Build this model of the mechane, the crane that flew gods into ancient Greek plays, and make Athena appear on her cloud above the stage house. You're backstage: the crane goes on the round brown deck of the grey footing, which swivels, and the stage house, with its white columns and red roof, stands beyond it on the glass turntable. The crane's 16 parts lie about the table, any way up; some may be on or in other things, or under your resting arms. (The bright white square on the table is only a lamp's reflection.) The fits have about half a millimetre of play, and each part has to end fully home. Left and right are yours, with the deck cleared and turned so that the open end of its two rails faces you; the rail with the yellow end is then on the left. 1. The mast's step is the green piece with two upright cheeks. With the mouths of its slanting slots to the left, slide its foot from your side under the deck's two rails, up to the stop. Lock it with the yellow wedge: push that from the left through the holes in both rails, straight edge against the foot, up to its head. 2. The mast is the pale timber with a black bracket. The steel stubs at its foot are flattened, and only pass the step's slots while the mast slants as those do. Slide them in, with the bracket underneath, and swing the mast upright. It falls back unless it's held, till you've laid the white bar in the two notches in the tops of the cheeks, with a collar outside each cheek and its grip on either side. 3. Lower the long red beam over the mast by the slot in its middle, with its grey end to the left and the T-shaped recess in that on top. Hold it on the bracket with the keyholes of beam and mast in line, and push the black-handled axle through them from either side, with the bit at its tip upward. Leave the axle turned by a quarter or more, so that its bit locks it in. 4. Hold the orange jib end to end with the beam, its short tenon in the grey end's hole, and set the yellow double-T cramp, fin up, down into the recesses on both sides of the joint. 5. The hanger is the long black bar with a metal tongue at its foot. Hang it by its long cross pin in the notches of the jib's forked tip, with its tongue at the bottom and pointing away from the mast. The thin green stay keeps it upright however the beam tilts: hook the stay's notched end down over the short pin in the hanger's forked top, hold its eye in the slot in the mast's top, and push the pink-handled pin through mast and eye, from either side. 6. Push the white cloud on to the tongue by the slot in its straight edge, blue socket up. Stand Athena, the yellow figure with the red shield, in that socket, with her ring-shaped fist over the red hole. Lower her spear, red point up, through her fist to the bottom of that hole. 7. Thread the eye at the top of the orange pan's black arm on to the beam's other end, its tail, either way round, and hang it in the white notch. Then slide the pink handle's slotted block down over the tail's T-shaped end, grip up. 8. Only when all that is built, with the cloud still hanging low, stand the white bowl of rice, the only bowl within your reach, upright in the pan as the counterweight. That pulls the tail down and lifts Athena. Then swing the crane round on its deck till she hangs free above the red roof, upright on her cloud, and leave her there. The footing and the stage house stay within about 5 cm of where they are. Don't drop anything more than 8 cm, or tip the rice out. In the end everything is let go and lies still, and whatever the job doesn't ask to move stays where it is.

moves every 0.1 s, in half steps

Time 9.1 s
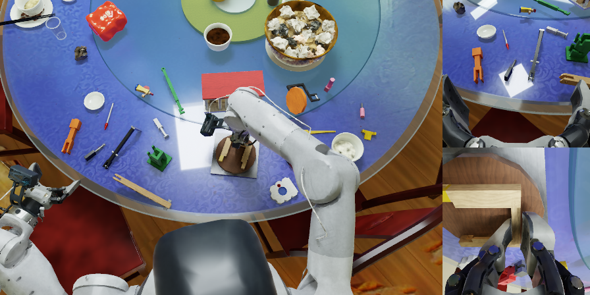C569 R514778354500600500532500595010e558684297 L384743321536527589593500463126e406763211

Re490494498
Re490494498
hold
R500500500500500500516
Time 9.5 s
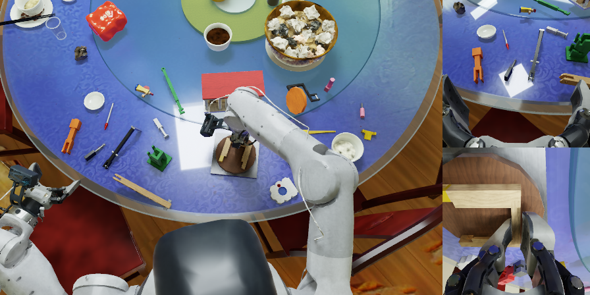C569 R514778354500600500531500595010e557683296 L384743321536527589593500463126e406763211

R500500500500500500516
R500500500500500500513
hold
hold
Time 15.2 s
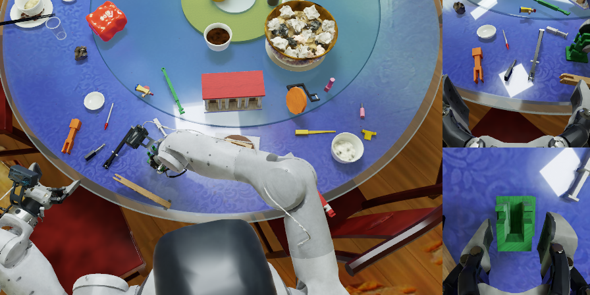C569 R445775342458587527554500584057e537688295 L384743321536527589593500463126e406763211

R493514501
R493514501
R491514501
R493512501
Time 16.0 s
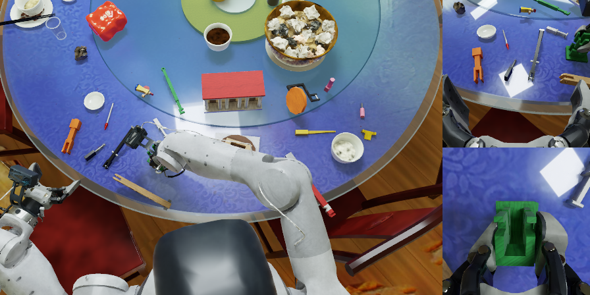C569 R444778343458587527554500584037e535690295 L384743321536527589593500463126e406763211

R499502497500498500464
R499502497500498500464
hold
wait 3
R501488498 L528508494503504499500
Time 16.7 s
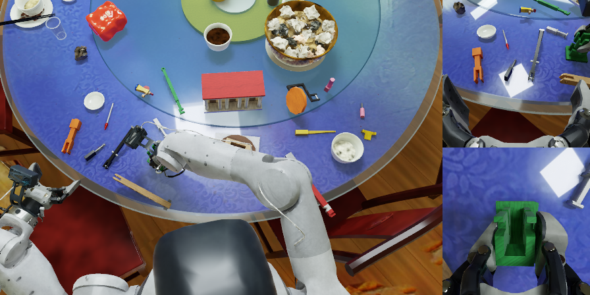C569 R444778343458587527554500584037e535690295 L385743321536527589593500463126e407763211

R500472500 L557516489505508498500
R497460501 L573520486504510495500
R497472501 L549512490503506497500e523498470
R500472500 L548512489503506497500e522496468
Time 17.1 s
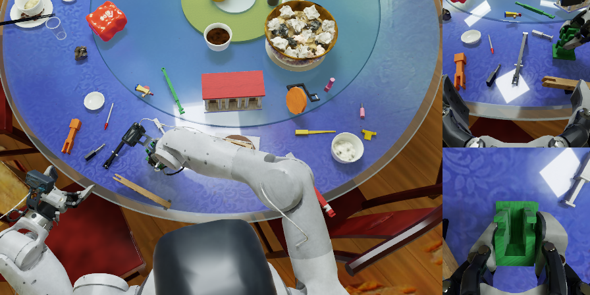C569 R444773343458587527554500584037e535687294 L396746319541522589591500458126e415765207

R501468498 L562520486503510497500
R499458502 L573522485504510495500
R497472501 L547512491503506497500
R526484494500496500490 L547510491503506497500e518492471
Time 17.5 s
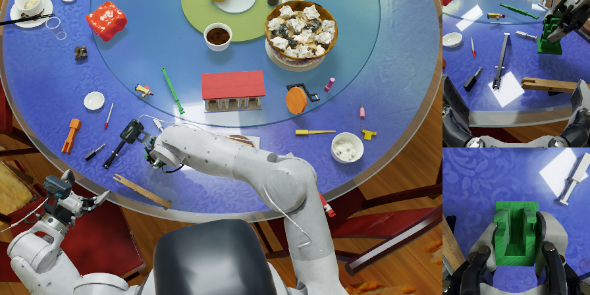C569 R445767343458587526553500585037e537684294 L407749316546519587588499453126e422765203

R554492483500492500490 L561514488506508496500e524488462
R570490483500492500490 L577524482504512495500
R545494486 L550516488502508496500
R544494488500494500490 L550516488502508496500
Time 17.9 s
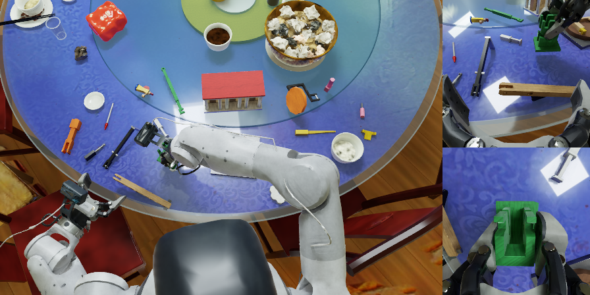C569 R455766340456587524549500587037e548679294 L419752314551515585586499449126e426762196

R557494482502490501490 L562516486503508497500e505476457
R571492484500492500490 L574522483504510495500
R545494486 L550514488502508496500
R544494488500494500490 L550512488502508494500e504484476
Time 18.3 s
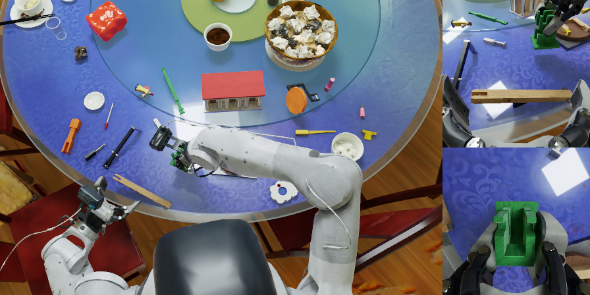C569 R466765337455587522544501590037e558675292 L430755312556511582583499444126e428759190

R557494482500490500490 L562514486506508496500e507480473
R570492483500492500490 L576522484504510495500
R544494488 L550514488502508496500
R545494486500494500490 L549508490502508494500e496486483
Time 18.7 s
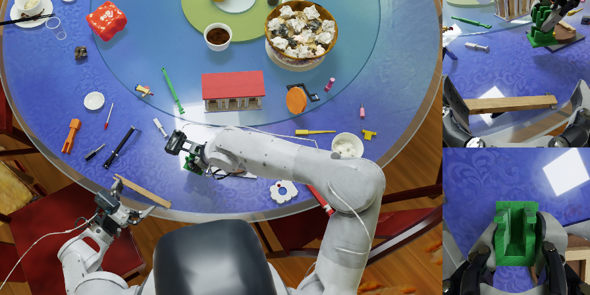C569 R477764334454587519539501592037e568672290 L441758309560508580580499440126e431757186

R557492482500490500490 L562514486504508495500e496482479
R570492483500492500490 L575520481504512495500
R544494488 L550512488502508496500
R542502487500496500490 L548512489502506494500e484486487
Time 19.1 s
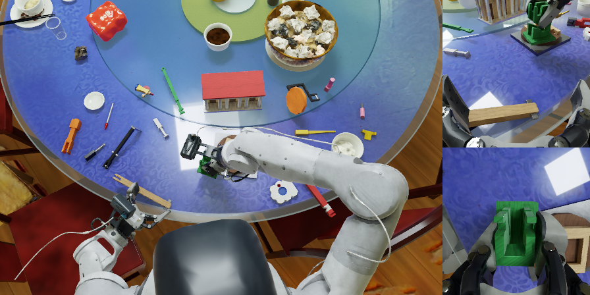C569 R488764331453587516534501594037e578671286 L452760307564504576576499436126e432754183

R553508483500492500490 L561516488506508496500e472482484
R559512483 L570522481503512497500
R539508488500498500490 L548514487502508496500
R523510490 L541510491502504496500e463490496
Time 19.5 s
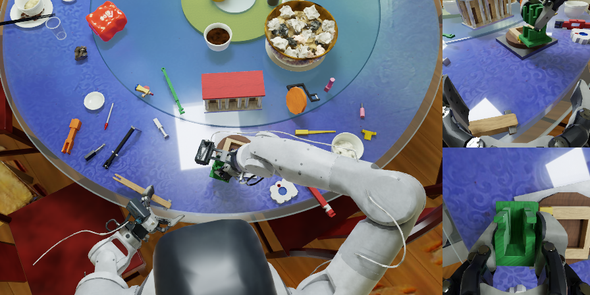C569 R497766328453587515531501595037e585671283 L463763305568500573573500432126e429753181

R518512494 L538512492502504496500e450488497
R515512495 L541514484501508498500
R510510496 L530510491501506498500
R509508495 L524508495e469496507
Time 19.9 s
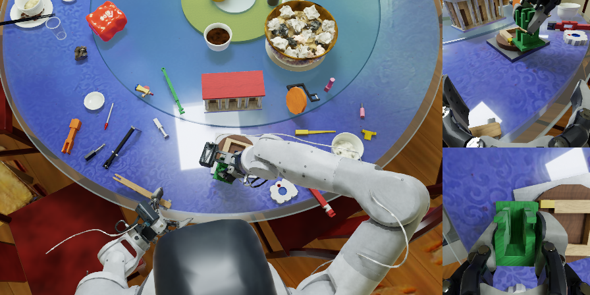C569 R500768328453587515531501595037e587671282 L469765304570498571571500430126e423751181

R509508495 L519506497501502498500e463496506
R506506496 L520506493
R505504498 L515504495501504498500
R505504498 L514504497
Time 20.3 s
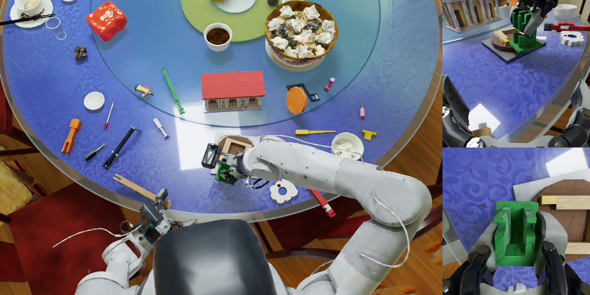C569 R501769327453587515531501595037e587672282 L473766303571497570570500428126e419751182

R505504498 L514504497
R503504497 L512502496502502501500e482498506
R502502496 L507500499e481498505
L504502500
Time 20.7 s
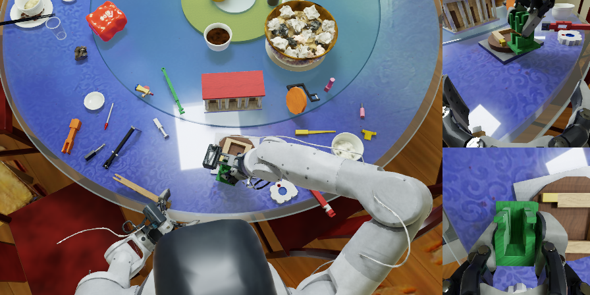C569 R502770327453587515531501595037e588672282 L474766302572497569569501428126e417751183

hold
hold
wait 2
R503504503
R504508506500498500490
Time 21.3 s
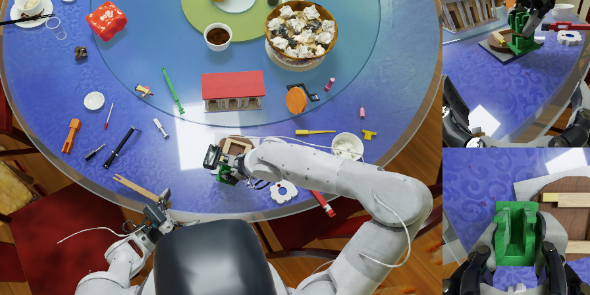C569 R502770327452587515531501595037e588672282 L474767302572497569569500428126e417751183

R503508508
R503502510
R503500510
R503500510
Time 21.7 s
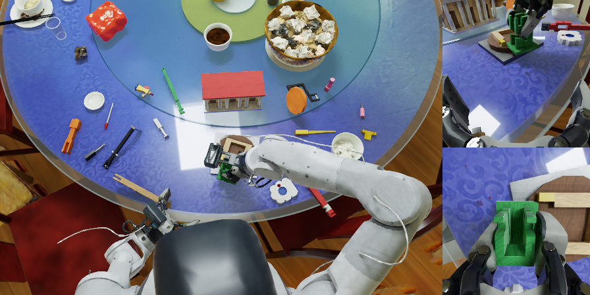C569 R503771328452587514530501595037e588673283 L474767302572497569569500428126e417751183

R504502512
R505502515
R504502512
R504500512
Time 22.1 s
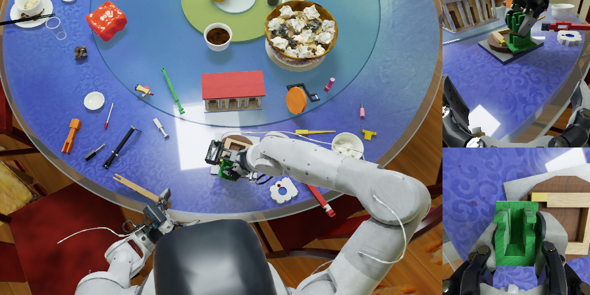C569 R503771331452587514530501595037e588673283 L474767302572497569569500428126e417751183

R505500513
R505500513
R504502512
R503502514
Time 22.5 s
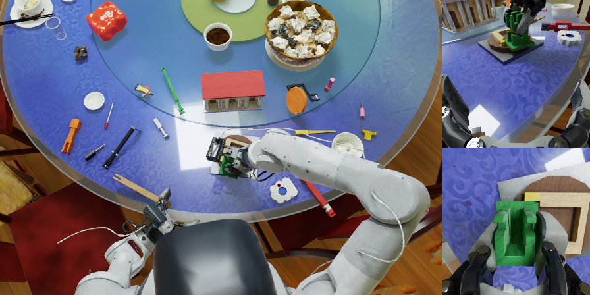C569 R504771333452587514530501595037e588674283 L474767302572497569569500428126e417751183

R504502512
R504502512
R505502513
R505500513
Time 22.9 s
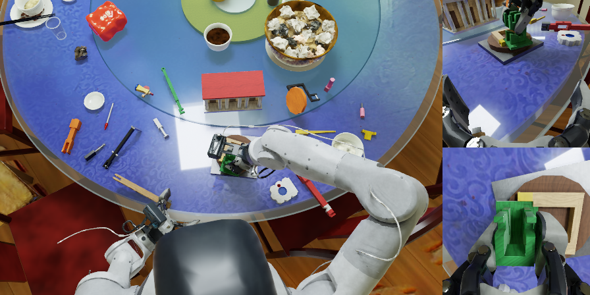C569 R505771335452587514530501595037e587675284 L474767302572497569569500428126e417751183

R503500514
R504500517
R505500515
R505500515
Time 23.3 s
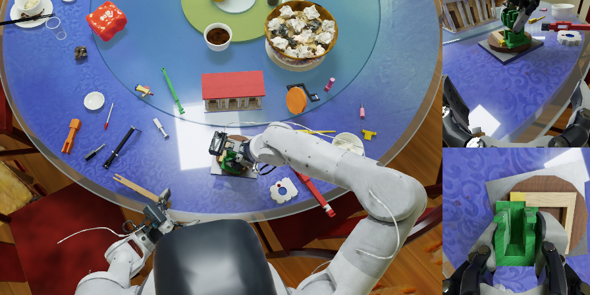C569 R506771338452587514530501595037e587675285 L474767302572497569569500428126e417751183

R505500515
R503500514
R503500514
R505500515
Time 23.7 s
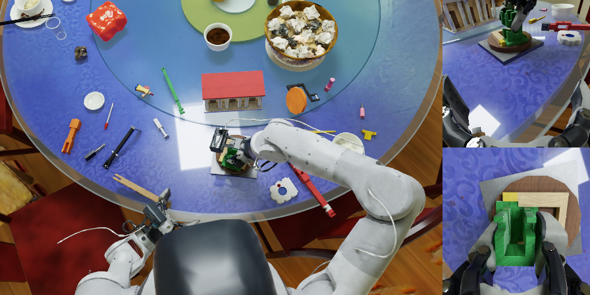C569 R507771340452587514530501595037e587676285 L474767302572497569569500428126e417751183

R504500512
R503500514
R505500515
R505500515
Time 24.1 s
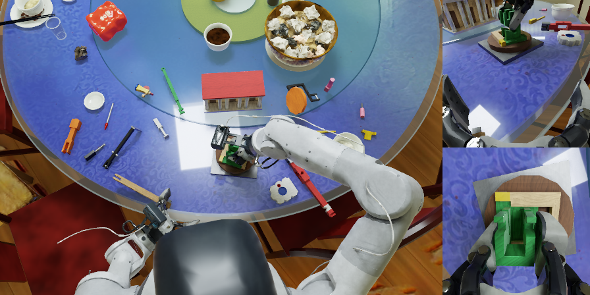C569 R507771342452587514530501595037e586676286 L474767302572497569569500428126e417751183

R503500514
R503500514
R504500512
R503500514
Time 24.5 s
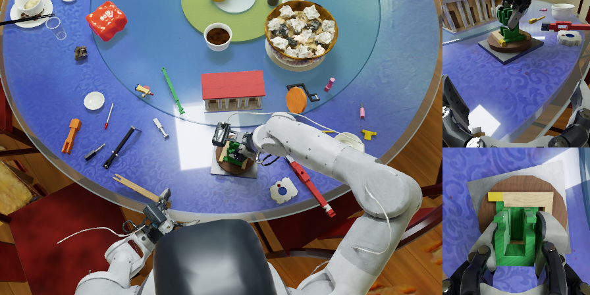C569 R508771345452587514530501595037e586677286 L474767302572497569569500428126e417751183

R505500515
R503500514
R501500507
hold
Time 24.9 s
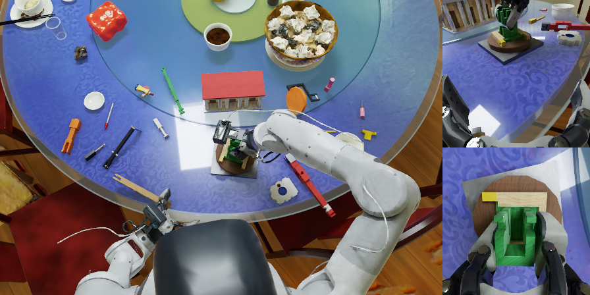C569 R509771346452587514530501595037e585678287 L474767302572497569569500428126e417751183

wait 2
R499500502501488498490
R500500500501478498490
R499500502500476500490
R499500502500474500490
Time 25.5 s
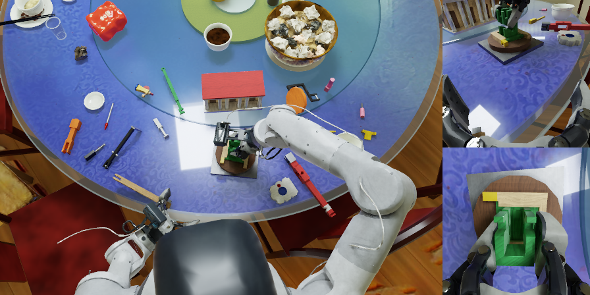C569 R509771346451587507515501599037e584679288 L474767302572497569569500428126e417751183

R499500502500474500490
R499500502502476501490
R500500500502476501490
R500500500500476500490
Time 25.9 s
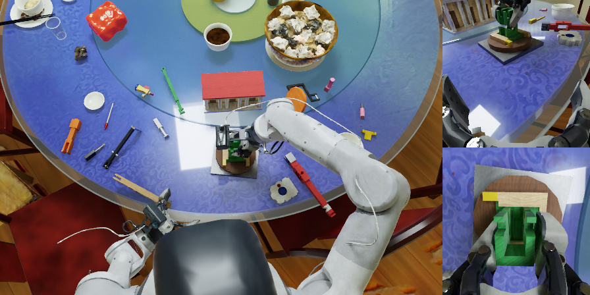C569 R509771345450587498496500600037e583682290 L474767302572497569569500428126e417751183

R499500502500474500490
R499500502500474500490
R499500502500476500490
R497500501500476500490
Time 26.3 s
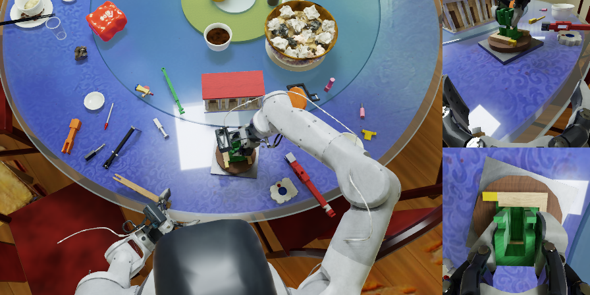C569 R508771345451586488477500597037e578684293 L474767302572497569569500428126e417751183

R497500501500476500490
R504500500500472496490e334432495
R513500499500468494490e367468497
R517500501500468494490e409496501
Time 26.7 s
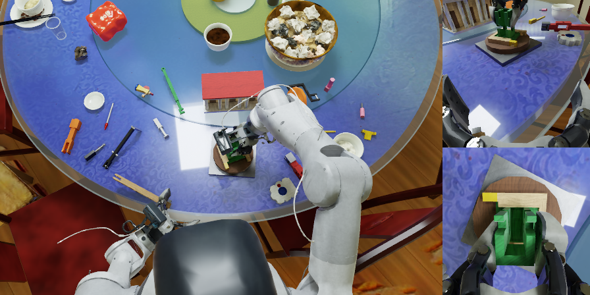C569 R507771344453586479459500591037e559676293 L474767302572497569569500428126e417751183

R514500502500480494490e454504503
R510500506
R508500506
R508500506
R508500506
R508500506
R508500506
R507500505
R507500505501500498516
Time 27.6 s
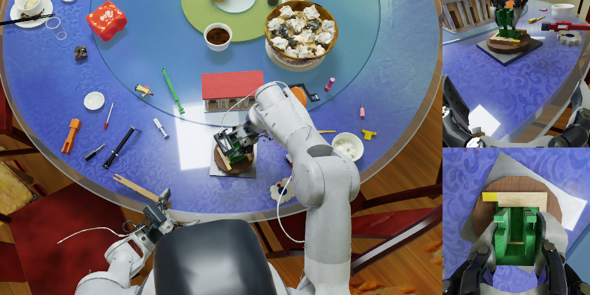C569 R508771344455586476454501589038e553676293 L474767302572497569569500428126e417751183

R507500505501500498516
R505500504501502498514
hold
hold
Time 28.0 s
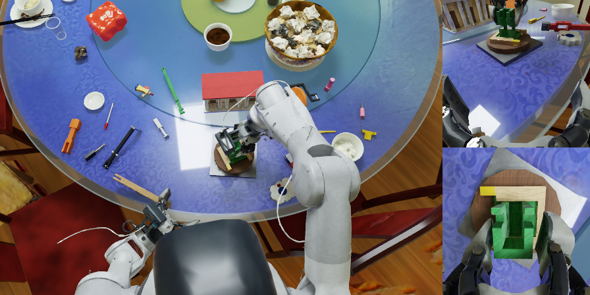C569 R509771345456587478455500589051e553676293 L474767302572497569569500428126e417751183

R497500497
R497500497
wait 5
R507482503
R518464509
R529454518
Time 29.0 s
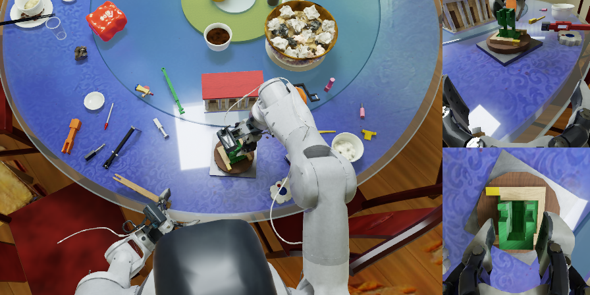C569 R510766345455586476455501589051e551675292 L474767302572497569569500428126e417751183

R530454521
R548480524506508490500
R568506528511516483500
R574518524509518482500
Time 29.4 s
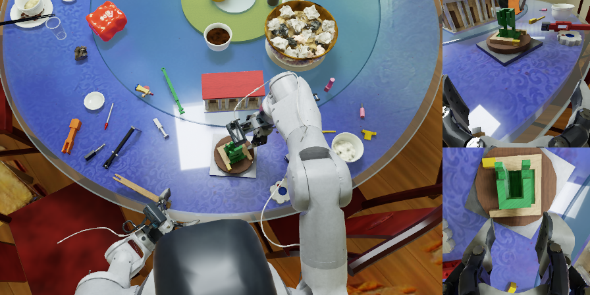C569 R520764350460590483462500592051e548672290 L474767302572497569569500428126e417751183

R544510514505510489500
R544510514505510489488e486498497
R558512522509516484488e484496496
R576516525508518480492
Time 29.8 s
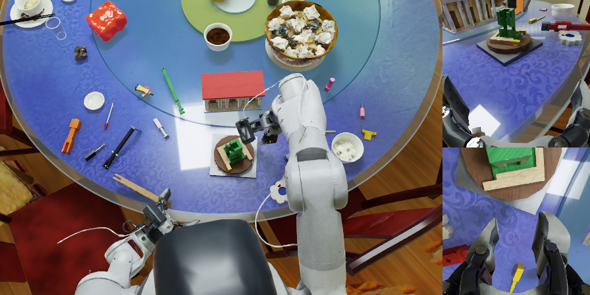C569 R531766354468594491471499596042e547671289 L474767302572497569569500428126e417751183

R547508513505510489500
R544510514505510489500
R559516520508516486500
R573518523509518482500
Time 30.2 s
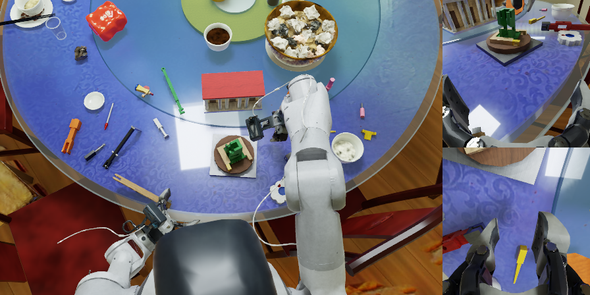C569 R542769358476597499480496598041e546671289 L474767302572497569569500428126e417751183

R546512510503510488500
R543512511505510489500
R558514522509514484500
R568516519507516483500e515506506
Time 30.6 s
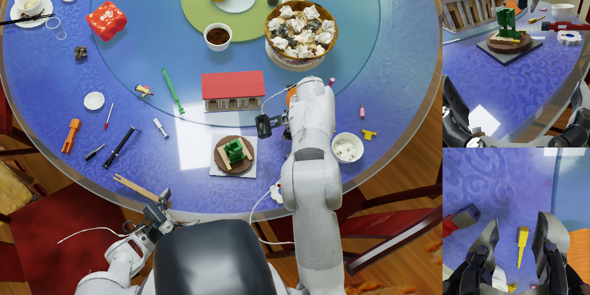C569 R552771361486599505489493599041e545672290 L474767302572497569569500428126e417751183

R545512512505510489500e519502506
R532510511503508493500
R531508513503508493500
R534508512503508493500
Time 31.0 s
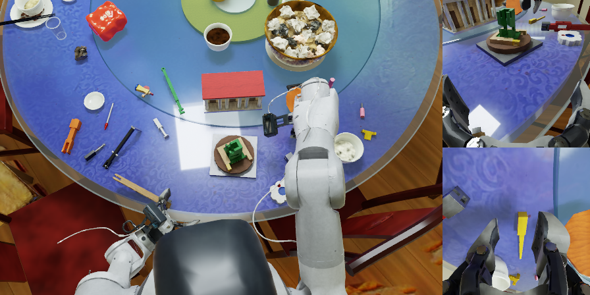C569 R560773363492599508495491600041e547673291 L474767302572497569569500428126e417751183

R529506510505508493500
R525506508505506493500
R520506504502504494500e519498501
R516504504e523498503
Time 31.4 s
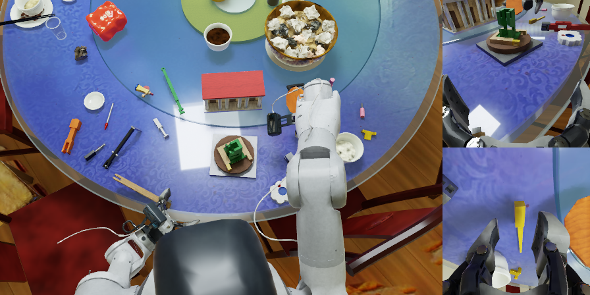C569 R564775365497599511499489599041e548673291 L474767302572497569569500428126e417751183

R510502506503504499500
R514500508
R517502505502504496500
R511502505
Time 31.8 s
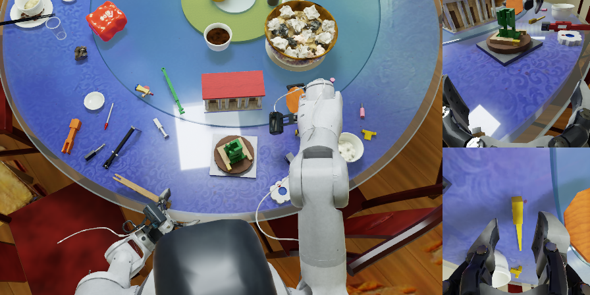C569 R566775366499599512501488599041e550674291 L474767302572497569569500428126e417751183

R506502502
Re511498500
Re511498500
hold
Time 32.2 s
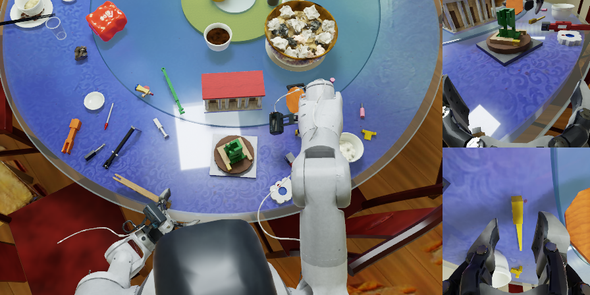C569 R566775366499599512501488599041e550674291 L474767302572497569569500428126e417751183

R503498503
R503498503
hold
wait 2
R501516503498500499500
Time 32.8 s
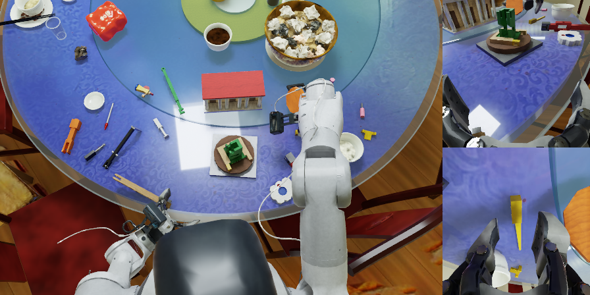C569 R567775366499599512501488599041e551674292 L474767302572497569569500428126e417751183

R503528503496498498500
R502534501494498498500
R501522503
R501518503
